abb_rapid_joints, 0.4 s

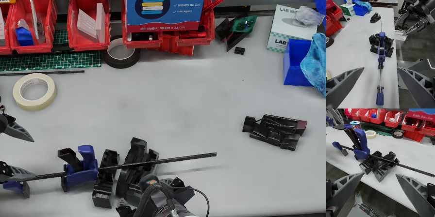R joints -16 -44 15 -129 120 30 -68, 468 5 116, 69 32 -64, 42 -91 0, 75. L joints -23 -49 41 -43 -72 -1 -87, 539 227 147, 9 -66 -75, -99 -12 0, 76. Camera 90 -16 901, 60 -3 -80, -6 -100 0
T_ROB_R: MoveAbsJ [-15.6,-44.0,15.4,-129.3,120.3,30.4,-68.4], vmax, fine, tool0;
T_ROB_R: g_MoveTo 75.2;
T_ROB_L: MoveAbsJ [-23.2,-49.0,40.8,-43.1,-72.5,-1.1,-86.9], vmax, fine, tool0;
T_ROB_L: g_MoveTo 75.6;

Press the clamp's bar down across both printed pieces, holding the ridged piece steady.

Stop;
